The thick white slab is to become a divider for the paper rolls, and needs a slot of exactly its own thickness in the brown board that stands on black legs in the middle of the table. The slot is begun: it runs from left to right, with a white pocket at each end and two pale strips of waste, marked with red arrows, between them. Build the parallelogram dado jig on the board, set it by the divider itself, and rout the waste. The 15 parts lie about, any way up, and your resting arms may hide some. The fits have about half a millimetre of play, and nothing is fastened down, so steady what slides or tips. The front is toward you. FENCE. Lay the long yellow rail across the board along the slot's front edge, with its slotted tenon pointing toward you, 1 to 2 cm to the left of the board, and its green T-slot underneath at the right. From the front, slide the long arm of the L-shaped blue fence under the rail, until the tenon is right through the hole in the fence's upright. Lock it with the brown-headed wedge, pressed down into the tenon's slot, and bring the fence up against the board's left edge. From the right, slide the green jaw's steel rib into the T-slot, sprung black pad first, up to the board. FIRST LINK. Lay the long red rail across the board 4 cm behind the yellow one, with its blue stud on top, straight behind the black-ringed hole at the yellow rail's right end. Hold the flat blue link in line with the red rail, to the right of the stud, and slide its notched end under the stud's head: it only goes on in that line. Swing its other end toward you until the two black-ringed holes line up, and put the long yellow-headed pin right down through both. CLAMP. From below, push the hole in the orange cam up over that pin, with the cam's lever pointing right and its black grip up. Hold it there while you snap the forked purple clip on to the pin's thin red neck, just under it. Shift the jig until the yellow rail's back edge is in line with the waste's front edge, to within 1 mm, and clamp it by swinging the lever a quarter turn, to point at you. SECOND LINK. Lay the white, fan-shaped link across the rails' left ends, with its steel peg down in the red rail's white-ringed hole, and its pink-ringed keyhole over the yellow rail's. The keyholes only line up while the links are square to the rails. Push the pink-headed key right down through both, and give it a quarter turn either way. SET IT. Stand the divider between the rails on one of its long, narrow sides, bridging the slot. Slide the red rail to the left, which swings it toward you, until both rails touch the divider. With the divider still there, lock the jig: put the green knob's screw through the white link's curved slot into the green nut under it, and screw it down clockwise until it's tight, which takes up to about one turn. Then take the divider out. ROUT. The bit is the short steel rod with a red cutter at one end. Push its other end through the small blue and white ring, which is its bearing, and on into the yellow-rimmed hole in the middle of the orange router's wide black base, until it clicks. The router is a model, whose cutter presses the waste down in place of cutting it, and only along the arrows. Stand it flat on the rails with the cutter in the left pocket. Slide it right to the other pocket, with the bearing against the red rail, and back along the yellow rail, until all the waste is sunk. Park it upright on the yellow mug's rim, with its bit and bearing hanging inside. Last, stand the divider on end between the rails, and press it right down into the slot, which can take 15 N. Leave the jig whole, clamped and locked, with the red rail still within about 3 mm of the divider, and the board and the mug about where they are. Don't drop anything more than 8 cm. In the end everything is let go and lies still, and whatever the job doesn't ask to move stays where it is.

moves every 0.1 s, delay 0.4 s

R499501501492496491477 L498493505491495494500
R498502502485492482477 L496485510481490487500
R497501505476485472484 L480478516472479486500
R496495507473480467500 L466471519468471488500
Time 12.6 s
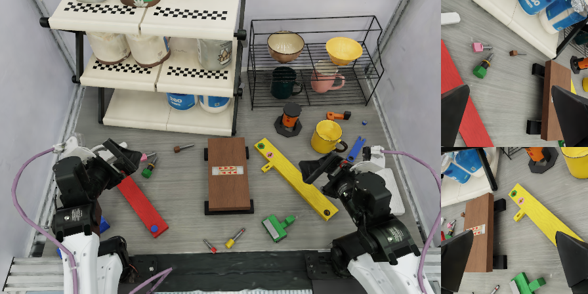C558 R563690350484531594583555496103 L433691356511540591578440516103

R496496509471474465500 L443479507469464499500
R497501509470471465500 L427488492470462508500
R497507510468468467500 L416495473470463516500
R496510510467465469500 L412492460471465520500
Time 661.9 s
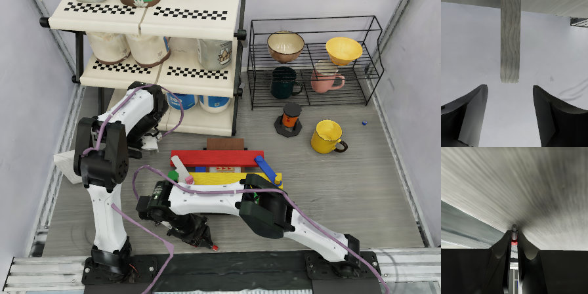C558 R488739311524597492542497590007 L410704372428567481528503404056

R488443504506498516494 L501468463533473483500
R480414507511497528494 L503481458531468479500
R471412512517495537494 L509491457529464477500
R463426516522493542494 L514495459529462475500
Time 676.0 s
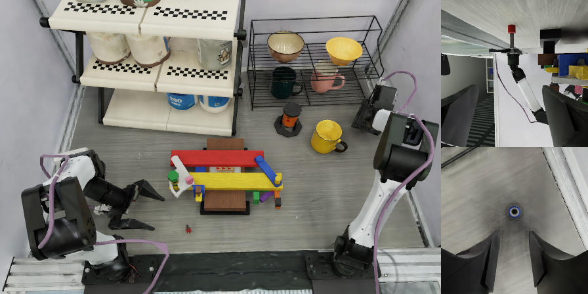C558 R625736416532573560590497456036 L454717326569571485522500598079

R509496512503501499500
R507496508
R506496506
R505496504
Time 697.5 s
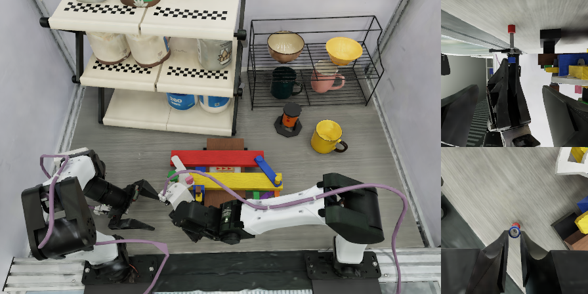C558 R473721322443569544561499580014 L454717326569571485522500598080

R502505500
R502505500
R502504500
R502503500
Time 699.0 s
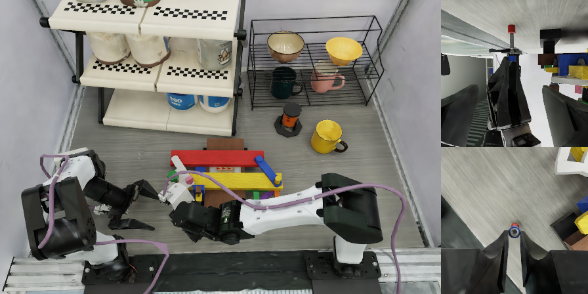C558 R473722322444569545561498579014 L454717326569571485522500598080

R500501500
hold
R500502500
R500503500
R500504500
R499504500
R499504500
R498504500
R499503500
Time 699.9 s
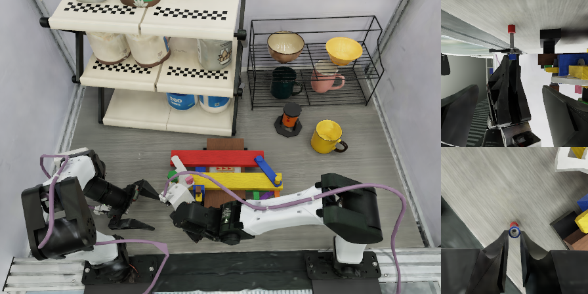C558 R473723322444570545561498579013 L454717326569571485522500598080

R499502500
hold
hold
hold
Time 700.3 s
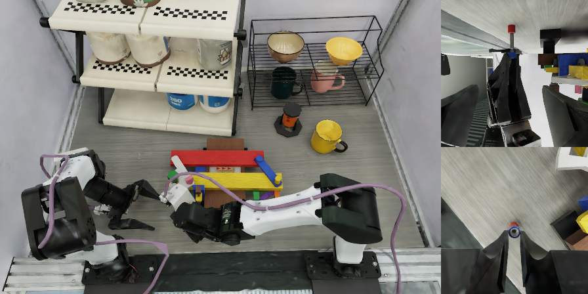C558 R473724322444570545561498579013 L454717326569571485522500598080

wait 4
R500502500
R500503500
R500504500
R499504500
R499504500
R499504500
R499504500
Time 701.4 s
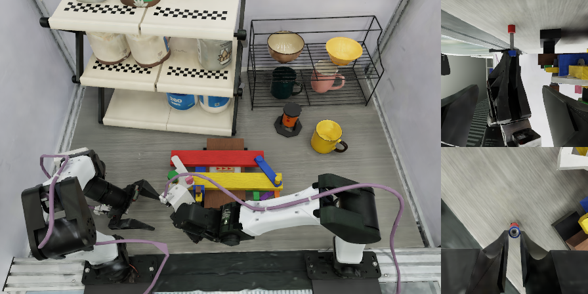C558 R473725322444570545561498579013 L454717326569571485522500598080

R499504500
R499502500
hold
hold
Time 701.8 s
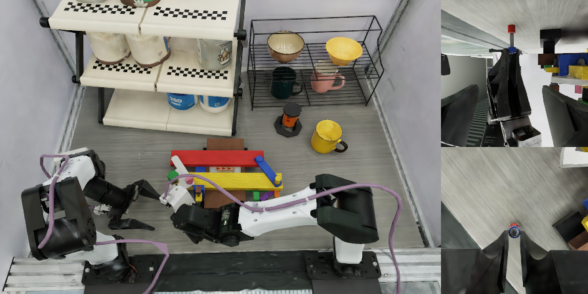C558 R473726322444570545561497579013 L454717326569571485522500598080

hold
R500502500
R500505500
R500507500
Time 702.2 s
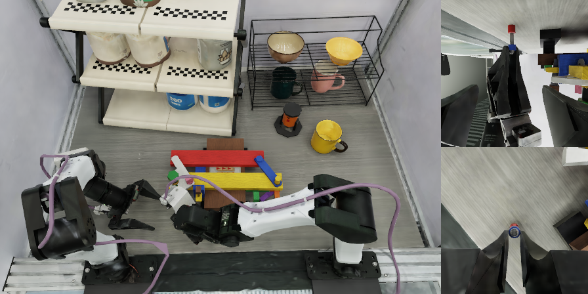C558 R473727322444570545561498579013 L454717326569571485522500598080

R500509500
R499508500
R499507500
R498507500
R499507500
R499505500
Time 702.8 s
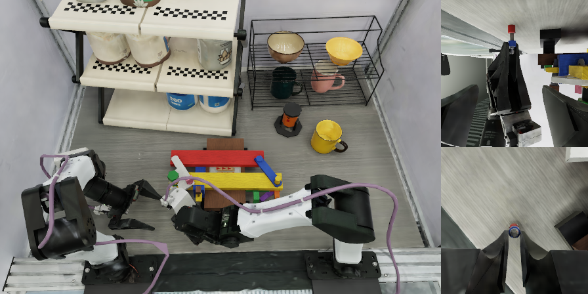C558 R473729322444570545561497579013 L454717326569571485522500598080

R499503500
hold
hold
hold
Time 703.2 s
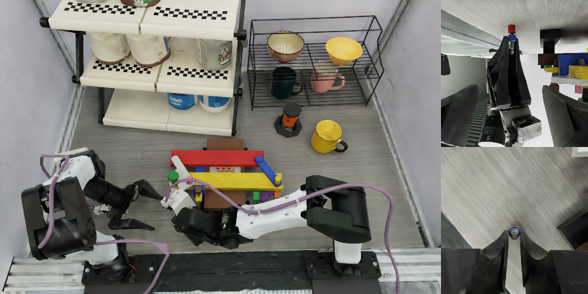C558 R473732322444570545561497579013 L454717326569571485522500598080

hold
R500500500500500500531
R500500500500500500531
R500500500500500500528
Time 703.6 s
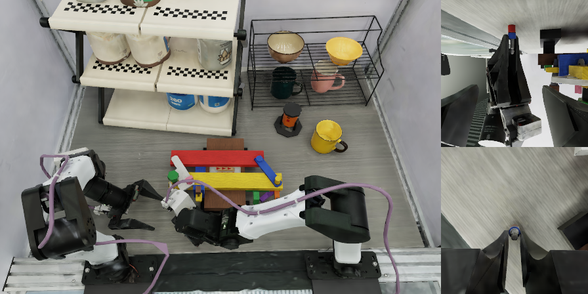C558 R473732322444570545561498579013 L454717326569571485522500598080

hold
hold
hold
hold
hold
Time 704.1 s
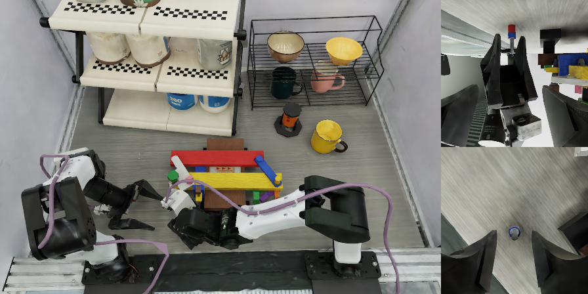C558 R473732322444569545561498579043 L454717326569571485522500598080

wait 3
R501480497501500504540
R502461493501499507540
R509450489501500507535
R514441486501500507509
R521448486500500503505
R528460485498500497500
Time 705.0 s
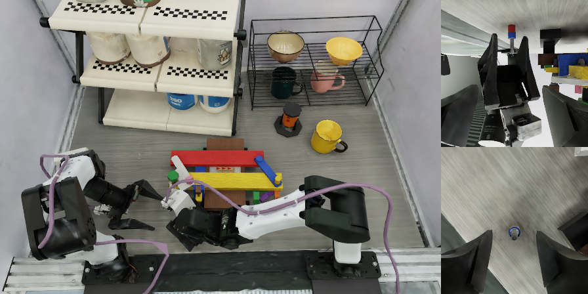C558 R473732322444569545561498579068 L454717326569571485522500598080

R529465502495501495500
R527462518494501496500
R525450535492501500500
R527442546491500504500
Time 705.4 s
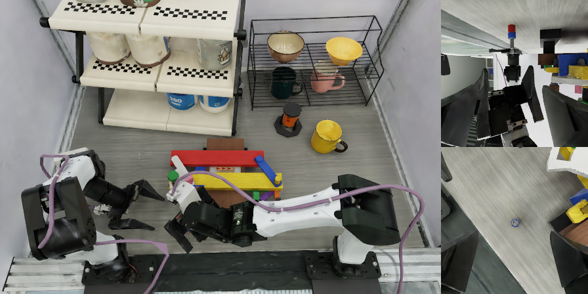C558 R476716321438564546560501580090 L454717326569571485522500598080

R532441545490498504500
R535445539490495504500
R539450535491495503500
R542454535492496503500
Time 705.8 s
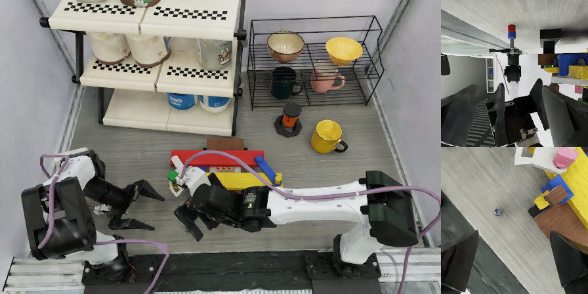C558 R484707329443569546564502577090 L454717326569571485522500598080

R545459537494499502500
R545461541495502502500
R546469544496505500500
R545477547496507498500
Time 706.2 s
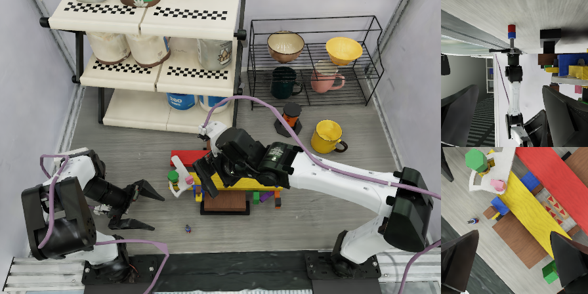C558 R495693349444570545569510572090 L454717326569571485522500598080

R545492549495508495500
R546503549493510493500
R549510548493511492500
R550510548494512492500
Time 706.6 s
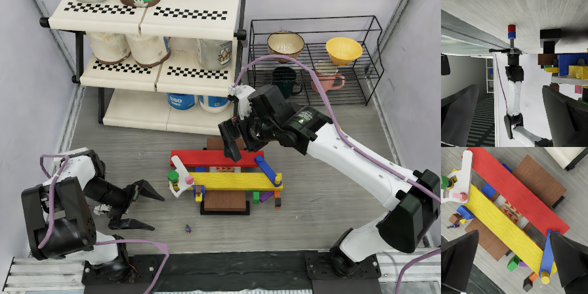C558 R511683367448570549576512564090 L454717326569571485522500598080

R553511545494512492500
R556511544494513491500
R561513541494514491500
R565515538494514491500
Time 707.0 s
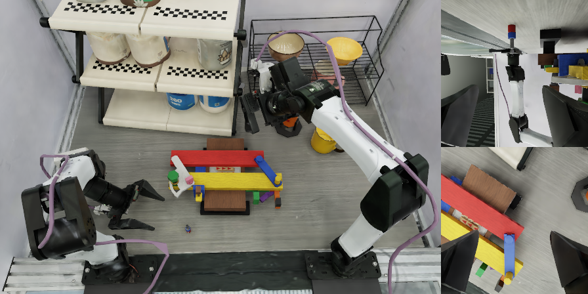C558 R527686387463577552586508550090 L454717326569571485522500598080

R554523532495511492500
R542529528496508494500
R519531521498504496500
R504528520
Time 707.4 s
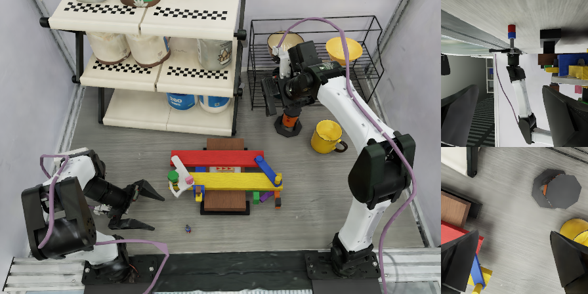C558 R545693403478583552594503534090 L454717326569571485522500598080

R495515514
R494506508502499501500
R494499504
R495497502
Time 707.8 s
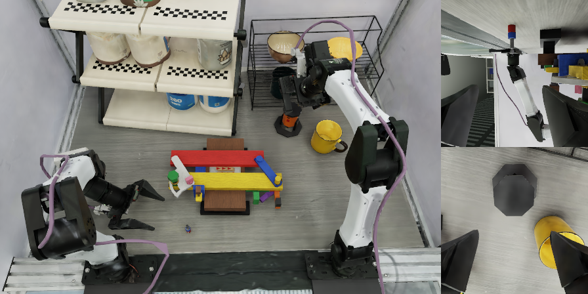C558 R560704412490587547597498524090 L454717326569571485522500598080

R495497502
R495497502
R495497501
R495497501
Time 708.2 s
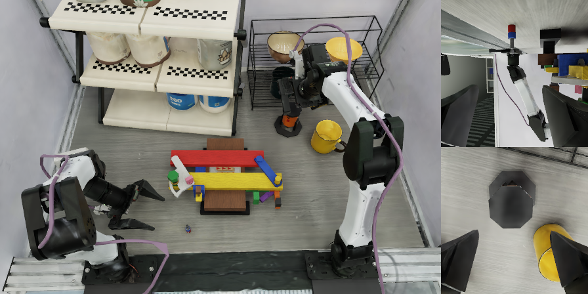C558 R560708414491587548597497523090 L454717326569571485522500598080

R495496501
R496496501
R496497501
R497497501
R498497501
R499498501
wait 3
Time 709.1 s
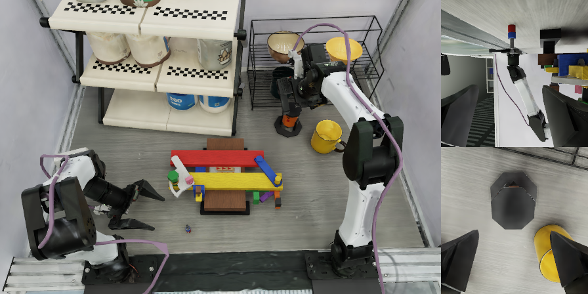C558 R559708414490587549597497524090 L454717326569571485522500598080

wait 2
R498509504500499500490
R497515508500499500490
R497516510501499500493
R496517510
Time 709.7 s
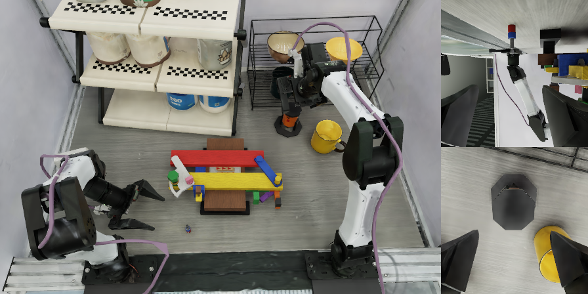C558 R559707415490586549597497524090 L454717326569571485522500598080

R496513510
R496512509
R497513507
R498510504
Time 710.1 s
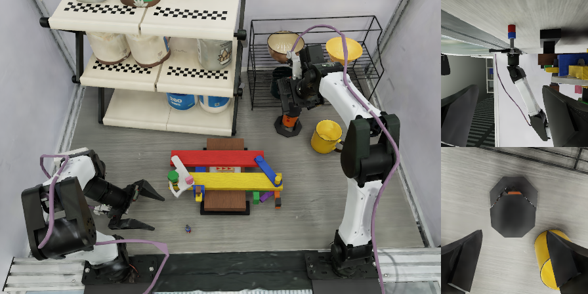C558 R559711416490587549597497524080 L454717326569571485522500598080

R498508503
R498508504
R498510504
R498512504
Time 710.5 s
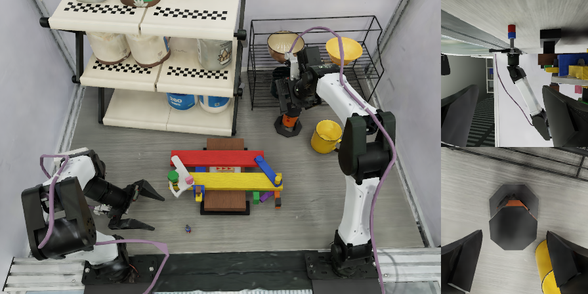C558 R558714419490586549597497524080 L454717326569571485522500598080

R498509503
R498506501
R498503500
R499502500
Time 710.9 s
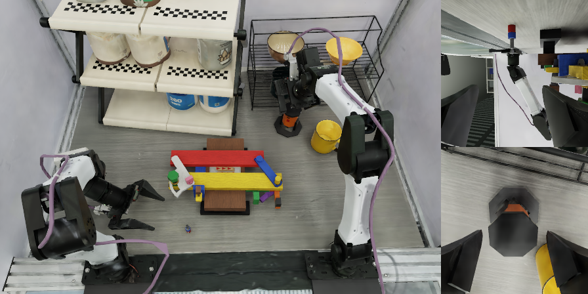C558 R558715420490586550597497524080 L454717326569571485522500598080

R499502500
R499503499
R500503499
R500503499
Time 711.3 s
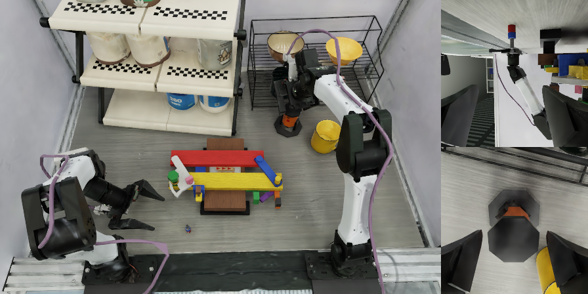C558 R557717420490586550597497524080 L454717326569571485522500598080

R500503498
R501503497
R501503497
R500502498
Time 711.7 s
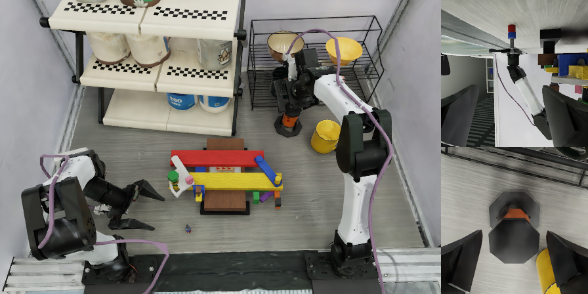C558 R557717421490586551597497525080 L454717326569571485522500598080

hold
hold
hold
R500499500500499501460
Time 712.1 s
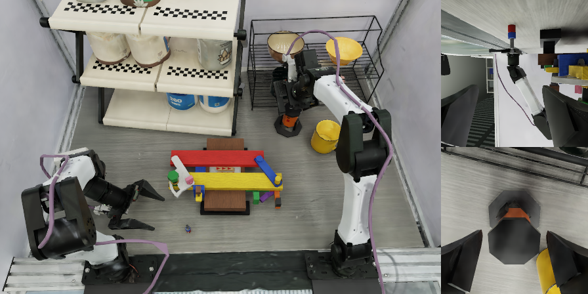C558 R557718421490586550597497525080 L454717326569571485522500598080

R500499500500499501460
R500499500500499501460
R500499500500500501460
R500499500500500501460
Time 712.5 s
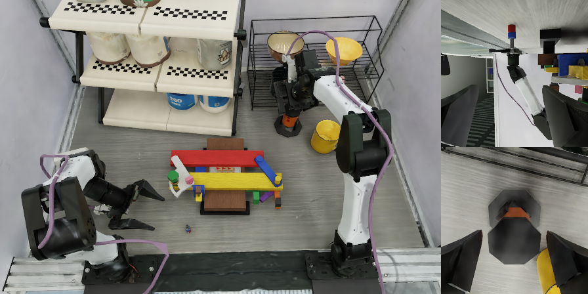C558 R557718420490586550597497525075 L454717326569571485522500598080

R500499500500500501460
hold
hold
hold
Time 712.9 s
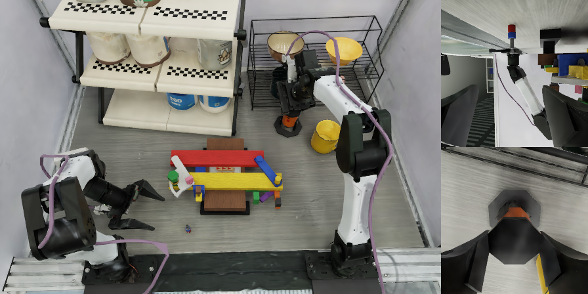C558 R557718420489586550597497526058 L454717326569571485522500598080

hold
R501467495505500501490 L497485504507502501500
R502435490510500502490 L493469507515504502500
R502412472511500502490 L485464515529509504500
R503392459513500502490 L479466520540514507500
R502393453513496501490 L474475520544519510500
R500407450511491500490 L471481520545522513500
R497423451509485499490 L467482522546524518500
R495430452509481498490 L464482524548525521500
